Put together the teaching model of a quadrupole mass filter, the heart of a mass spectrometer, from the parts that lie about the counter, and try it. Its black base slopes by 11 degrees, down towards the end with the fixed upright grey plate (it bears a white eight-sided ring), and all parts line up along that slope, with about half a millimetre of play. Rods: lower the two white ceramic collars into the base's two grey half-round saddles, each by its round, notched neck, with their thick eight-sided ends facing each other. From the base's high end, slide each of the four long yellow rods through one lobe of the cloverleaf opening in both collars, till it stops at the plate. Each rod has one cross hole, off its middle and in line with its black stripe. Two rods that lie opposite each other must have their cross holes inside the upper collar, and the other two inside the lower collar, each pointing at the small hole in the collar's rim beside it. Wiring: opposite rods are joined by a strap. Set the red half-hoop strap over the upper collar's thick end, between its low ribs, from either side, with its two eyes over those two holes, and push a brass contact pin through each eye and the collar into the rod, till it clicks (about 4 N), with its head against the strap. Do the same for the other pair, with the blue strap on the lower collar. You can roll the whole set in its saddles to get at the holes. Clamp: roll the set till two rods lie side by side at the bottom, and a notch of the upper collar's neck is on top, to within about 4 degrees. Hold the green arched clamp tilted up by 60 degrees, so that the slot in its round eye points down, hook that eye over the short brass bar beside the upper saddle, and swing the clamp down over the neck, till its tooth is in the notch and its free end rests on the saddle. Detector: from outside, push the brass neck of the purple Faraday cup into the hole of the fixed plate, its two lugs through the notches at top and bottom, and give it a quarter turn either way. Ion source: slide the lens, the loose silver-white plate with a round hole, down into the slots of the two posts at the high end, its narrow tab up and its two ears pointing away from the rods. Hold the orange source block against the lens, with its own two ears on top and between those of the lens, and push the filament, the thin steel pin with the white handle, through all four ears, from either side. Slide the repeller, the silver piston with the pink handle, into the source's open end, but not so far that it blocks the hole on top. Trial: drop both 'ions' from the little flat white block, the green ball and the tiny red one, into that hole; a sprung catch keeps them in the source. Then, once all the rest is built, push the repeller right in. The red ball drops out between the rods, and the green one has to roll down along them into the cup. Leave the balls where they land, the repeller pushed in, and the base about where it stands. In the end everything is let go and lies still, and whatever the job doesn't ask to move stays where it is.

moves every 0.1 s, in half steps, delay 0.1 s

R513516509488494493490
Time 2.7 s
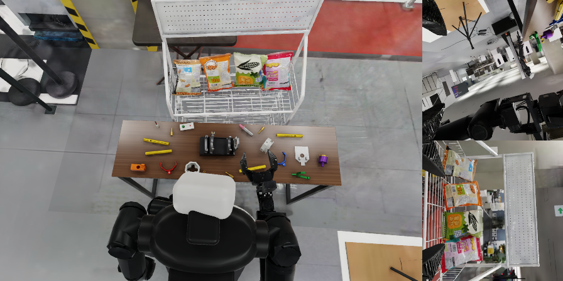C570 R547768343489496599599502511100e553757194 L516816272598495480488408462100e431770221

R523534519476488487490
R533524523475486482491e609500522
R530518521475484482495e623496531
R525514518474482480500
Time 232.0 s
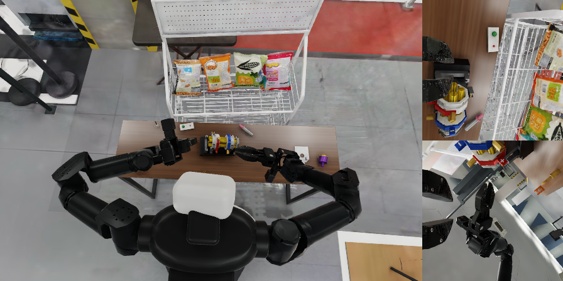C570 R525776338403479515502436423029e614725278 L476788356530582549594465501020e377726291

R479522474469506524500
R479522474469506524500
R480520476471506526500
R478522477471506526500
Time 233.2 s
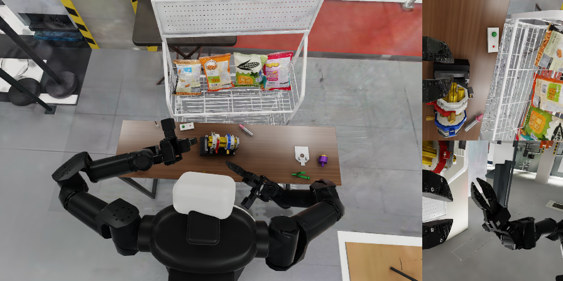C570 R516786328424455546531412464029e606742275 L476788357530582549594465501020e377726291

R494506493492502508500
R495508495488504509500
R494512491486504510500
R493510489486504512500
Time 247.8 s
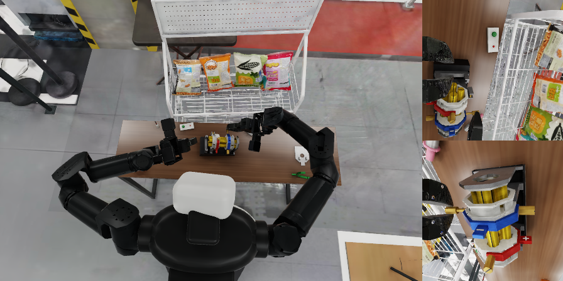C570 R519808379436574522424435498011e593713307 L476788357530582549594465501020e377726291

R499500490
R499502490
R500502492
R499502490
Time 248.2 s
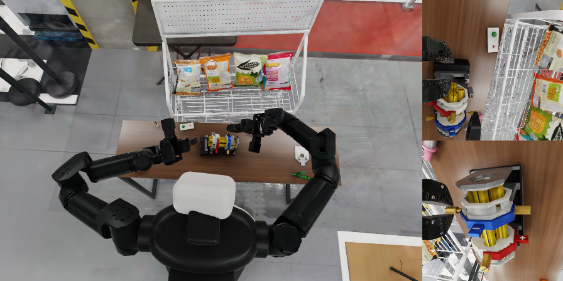C570 R519808378436574522424435498011e594712306 L476788357530582549594465501020e377726291

R499500490
R499500490
R499502490
R499502490
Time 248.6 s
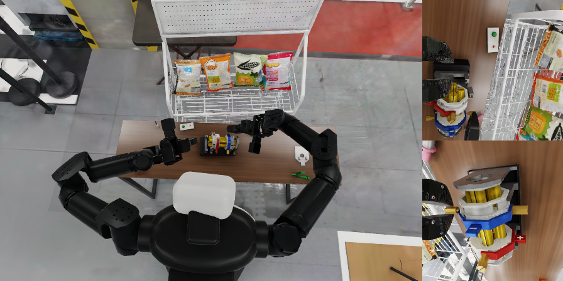C570 R519808377436574522424435499011e595712305 L476788357530582549594465501020e377726291

R499502490
R500502492
R499502494
R499502494
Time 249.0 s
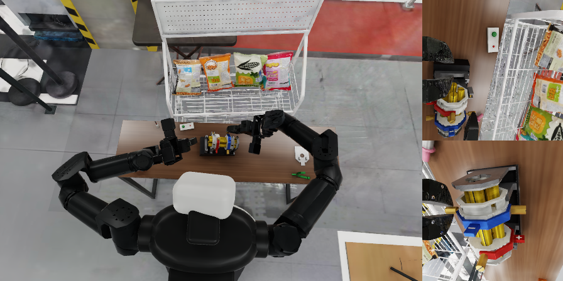C570 R519808376436574522424435499011e595712305 L476788357530582549594465501020e377726291

R499502494
R499502494
R499502494
R499502494
R499502496
hold
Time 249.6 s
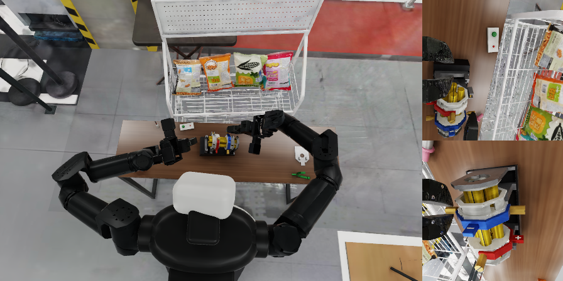C570 R519808376436574522424435498011e595712305 L476788357530582549594465501020e377726291

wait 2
R500500498502498500514
R500500498502498500509
R500500498500500500507
hold
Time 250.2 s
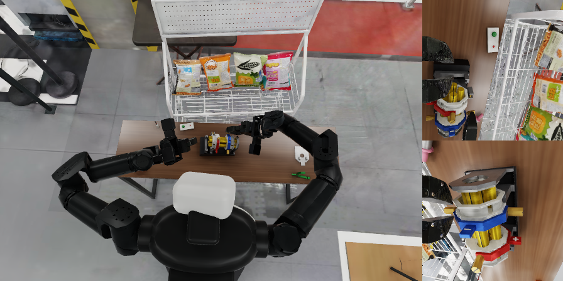C570 R519808375437574521424436497019e595712305 L476788357530582549594465501020e377726291

R501498504
R501498504
R501498504
R500498508
R501496512
R502498514
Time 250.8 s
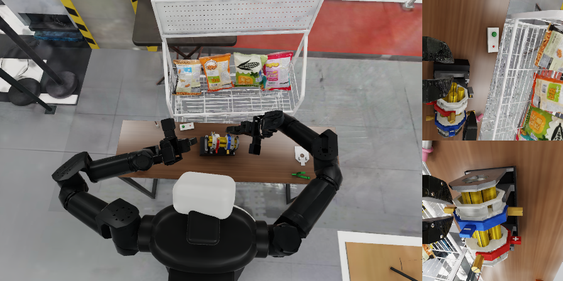C570 R518808375436574521424435497019e595712305 L476788357530582549594465501020e377726291

R502498516
R501498512500502500480
R502498508500502500480
R503498505500502500487
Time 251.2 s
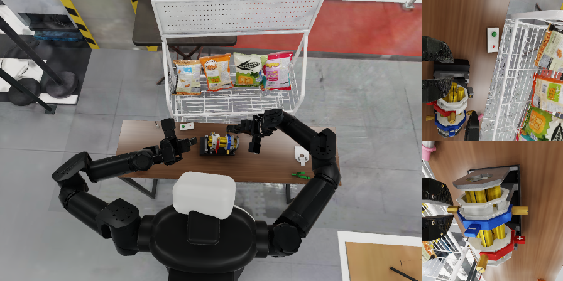C570 R518808377436574521424435497012e594712306 L476788357530582549594465501020e377726291

R503498505500502500489
R503498505500502500489
R503498505500502500489
R503498505
R503498505
R503498505
R503498505
R501498504
R501500504
R501500504
R501500504
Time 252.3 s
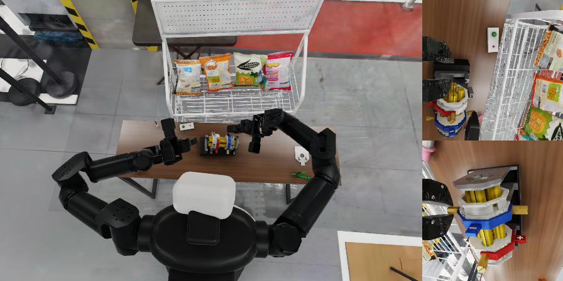C570 R518808377436574521424435498011e594712306 L476788357530582549594465501020e377726291

R501498504
R501498504
R501500504
R501500504
R501500504
R501500504
R501500504
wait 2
R502500500504500499490
R501500498508498500490
R500500492
R501502487
R501502487
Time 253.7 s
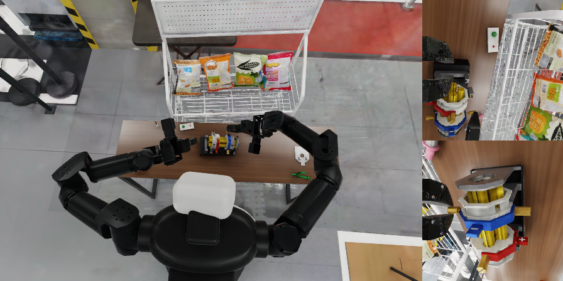C570 R518807378436573524424435496012e595712305 L476788357530582549594465501020e377726291

R500504485
R500504485
R500500500500500500490
hold
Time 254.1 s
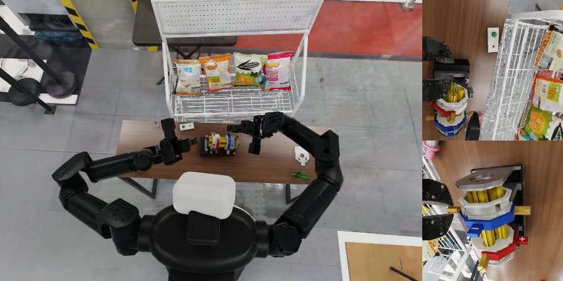C570 R518807378436573525424435496012e596712304 L476788357530582549594465501020e377726291

hold
hold
hold
R501500498502500500490
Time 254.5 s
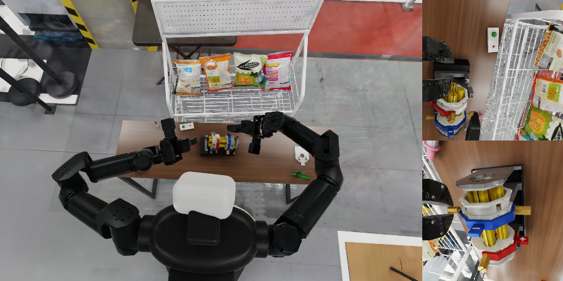C570 R518807378436573525424435496012e596712304 L476788357530582549594465501020e377726291

hold
R501498498504502501490
R504498499506502500490
R503498495
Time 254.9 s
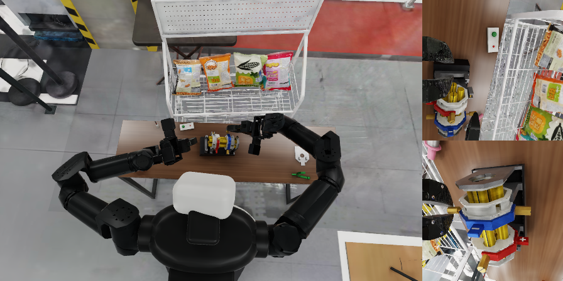C570 R519807378436572527424435495011e597712303 L476788357530582549594465501020e377726291

R502500493
R502502491
R501502489
R501504487
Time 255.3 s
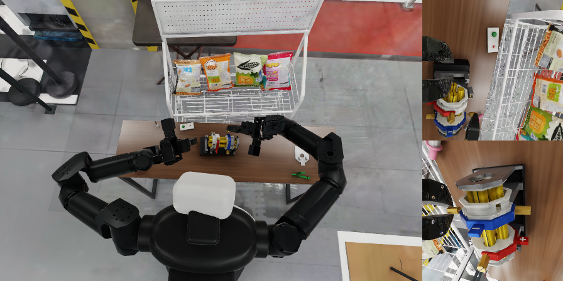C570 R519806378436571529425435494011e599713302 L476788357530582549594465501020e377726291

R500504485
R500506485
R501506487
R499506488
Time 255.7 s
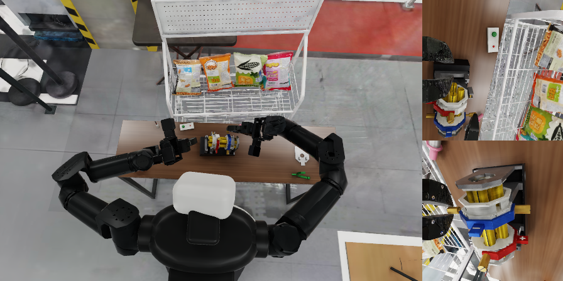C570 R519806378436571530425435494011e599712302 L476788357530582549594465501020e377726291

R499506488
R499506488
R499506488
R499506488
R499506490
R500504494
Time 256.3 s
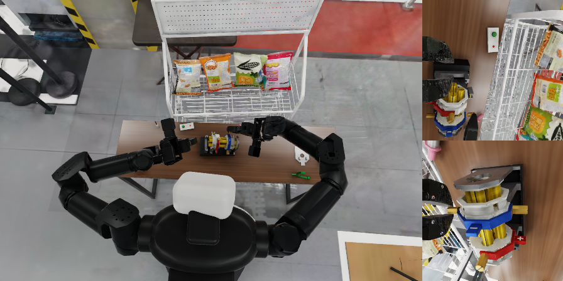C570 R519806377436571529424435494011e600712301 L476788357530582549594465501020e377726291

R501504496
R501504496
R501502498
R500502498
hold
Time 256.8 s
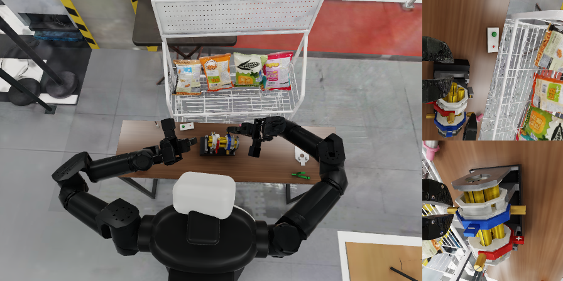C570 R519806376436571528424435494011e600712301 L476788357530582549594465501020e377726291

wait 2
R501502498
R501500496502500500490
R501500496
R501500496504500499490
R501500496
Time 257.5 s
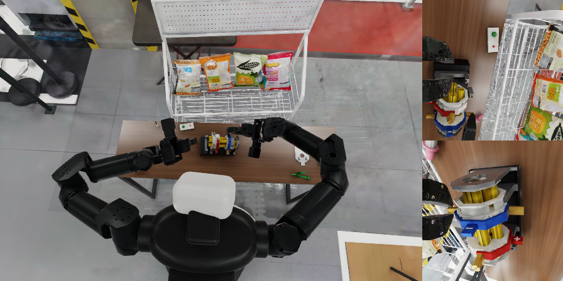C570 R519806376436571529424435493011e601712301 L476788357530582549594465501020e377726291

R500500494502500501490
R500500494504500501490
R500500494
R500500494
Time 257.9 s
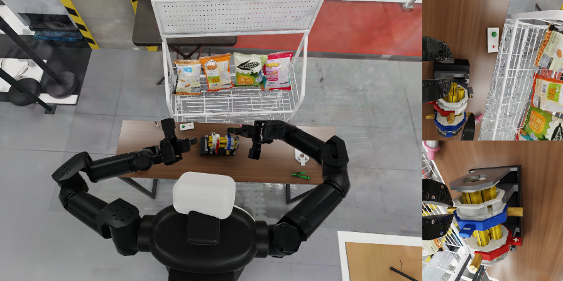C570 R519806375436570532425435491011e602713299 L476788357530582549594465501020e377726291

R501500496
R501502496
R501502496
R501500496
R501500496
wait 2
R499500496500500500514
R499500496500500500509
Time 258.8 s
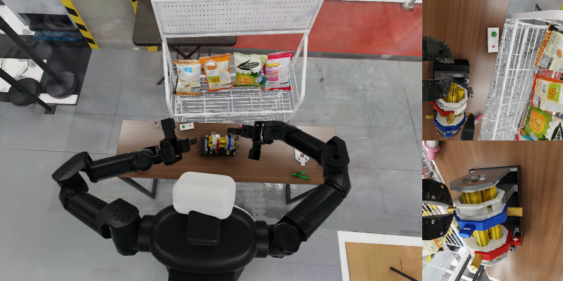C570 R519806375436570532424435491012e602713299 L476788357530582549594465501020e377726291

R499500496500500500507
R496494501
R494494501
R494494501
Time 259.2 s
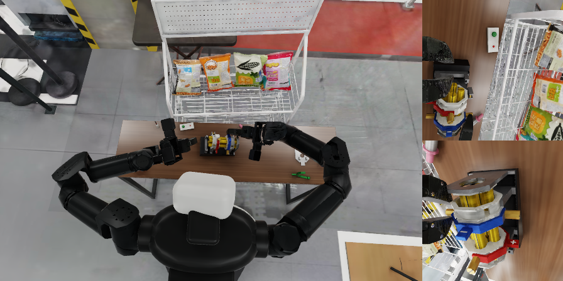C570 R520807374437571532424436492019e603713298 L476788357530582549594465501020e377726291

R494494501
R494494501
R494494501
R494494501
R494494501
R496496501
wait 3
R519478493
R537458482
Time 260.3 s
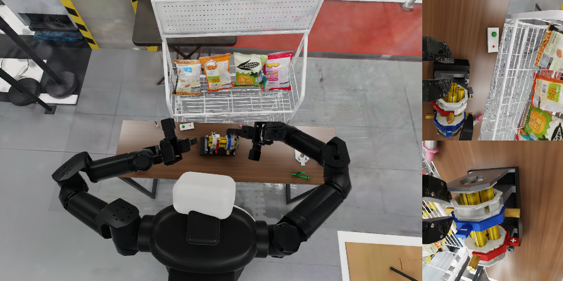C570 R519806374436570532424435491019e604712297 L476788357530582549594465501020e377726291

R546438478503500497500
R541426473507500494500
R527420458512502489480
R516422440515502484480
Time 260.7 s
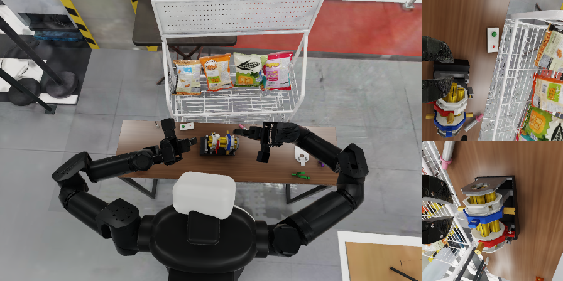C570 R528794368439572534422438491016e612707288 L476788357530582549594465501020e377726291

R492444430513498486487
R482468438512498489500
R485486448510500491500
R491492463507500494500
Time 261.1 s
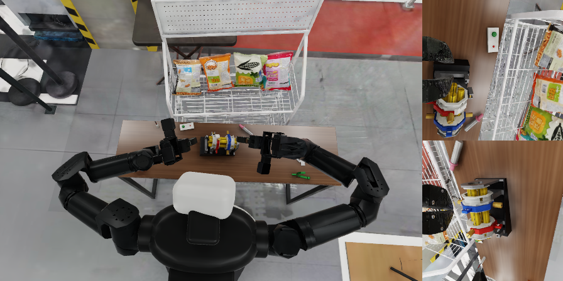C570 R528785356447574540416447486000e619704276 L476788357530582549594465501020e377726291

R491510482
R491522496503502497500
R494526500
R493522496
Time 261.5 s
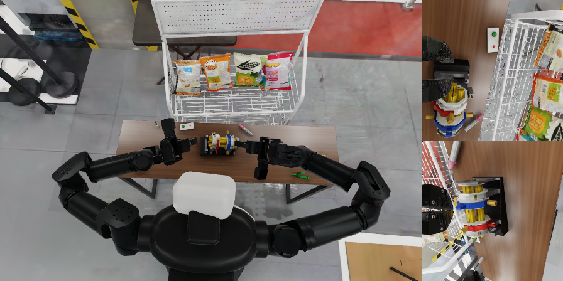C570 R525787352449574543415450485000e620705275 L476788357530582549594465501020e377726291

R496518501501500498500
R496516501
R498516500501502496500
R498518500
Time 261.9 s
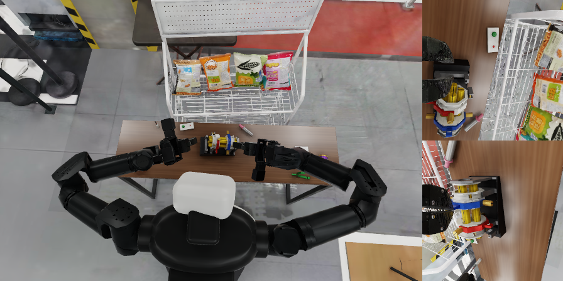C570 R524790352449574544414451484000e619706276 L476788357530582549594465501020e377726291

R498512499
R500508500
R503504503
R502504501
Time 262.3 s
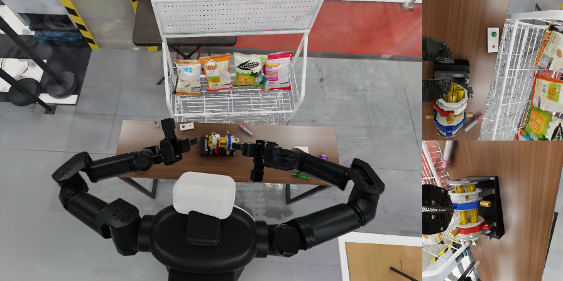C570 R523791352450575544414451485000e618706277 L476788357530582549594465501020e377726291

R505502503
R505502503
R505502503
R505502503
R505502503
R505502503
R504502501
R502502501
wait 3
R499506504
R496510507
R496512507
R494512508
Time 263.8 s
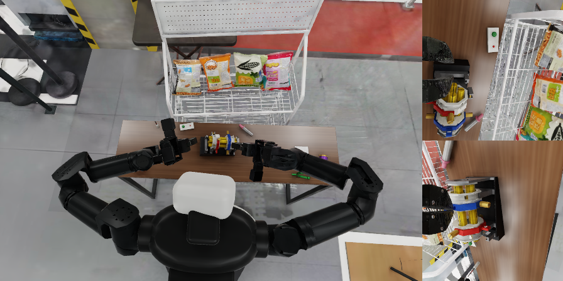C570 R523793353450575544414452485000e618707278 L476788357530582549594465501020e377726291

R497510505
R496508507
R496510509
R495510512
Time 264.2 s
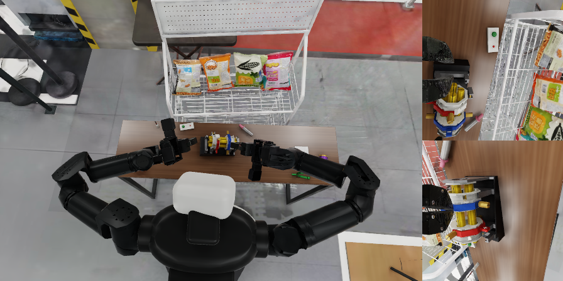C570 R522794354450575544414452485000e617707280 L476788357530582549594465501020e377726291

R498508509
R501502510494498500500
R501498512490498501500
R501490520492498500500
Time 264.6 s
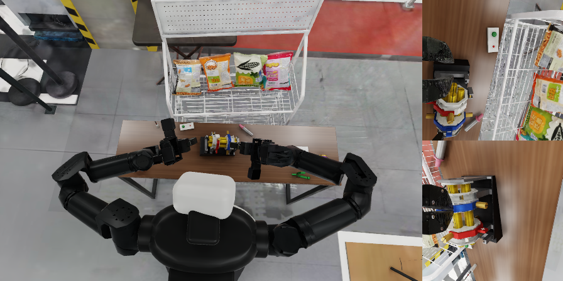C570 R521796355450576541414451486000e615707283 L476788357530582549594465501020e377726291

R503490520492498500500
R503490522492498500500
R504490524494500500500
R502492524494500500500
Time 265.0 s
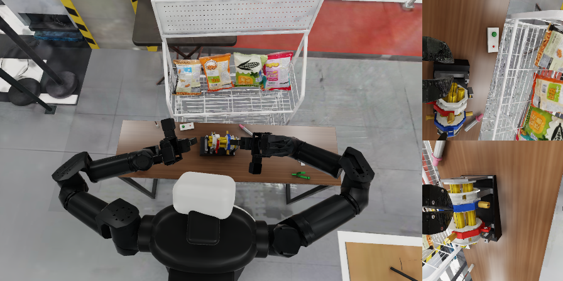C570 R521796357449579534414451487000e613706287 L476788357530582549594465501020e377726291

R502494524492500500500
R502492524492500500500
R504492526492500500500
R502494524492498500500
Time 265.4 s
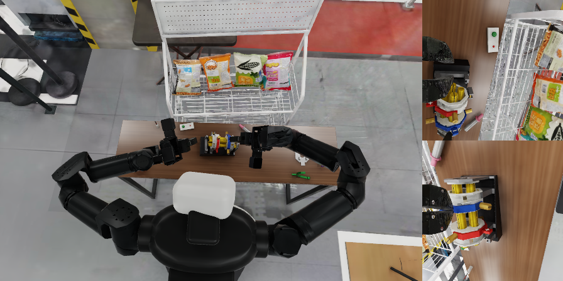C570 R521796359449582527414450490000e610704292 L476788357530582549594465501020e377726291

R502494524494500501500
R502496524492500502500
R502498522490500501500
R502498524492500500500
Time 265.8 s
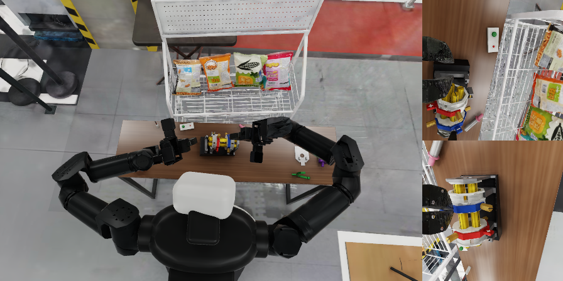C570 R521796362448583521414449493000e606703296 L476788357530582549594465501020e377726291

R503498522494500500500
R503500522492500500500
R503500520492500500500
R502500518494500500500
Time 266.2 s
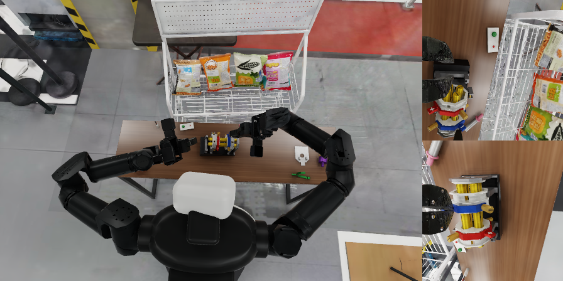C570 R521796365448584514414448495000e601703301 L476788357530582549594465501020e377726291

R502500516496500499500
R502502516496500499500
R502502514494500501500
R502502514494500501500
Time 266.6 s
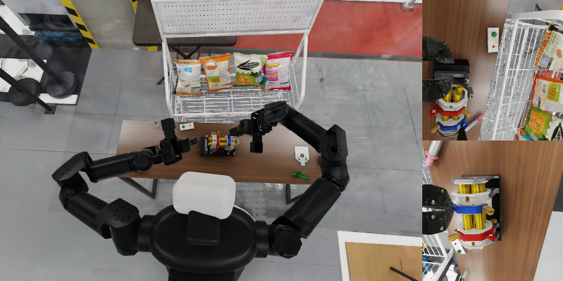C570 R521797367449585510414449496000e597703305 L476788357530582549594465501020e377726291

R502504514494500500500
R502502510
R502500508
hold
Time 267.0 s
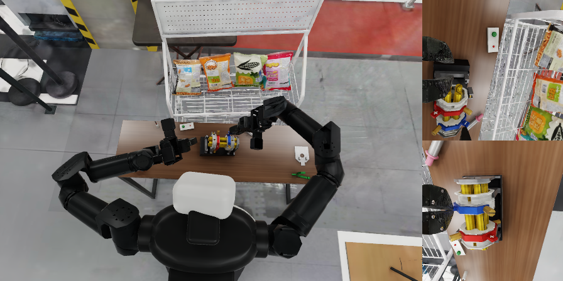C570 R521797368449586507414449497000e593703308 L476788357530582549594465501020e377725291

hold
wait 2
R513474493 L482500501
R528448487 L463500501
R522454488 L466498504
